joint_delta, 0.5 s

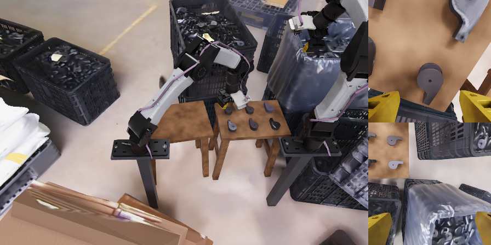R joints -6 87 91 -74 -16 -103, 330 -303 780, 36 23 -90, 91 12 40, 88. L joints -51 148 112 -53 4 103, 293 -68 463, -5 -5 -100, -44 90 -2, 62. Camera -521 161 1332, 63 -1 -78, -2 -100 0

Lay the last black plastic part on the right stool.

R500500500500500500501 L574415443503680392501
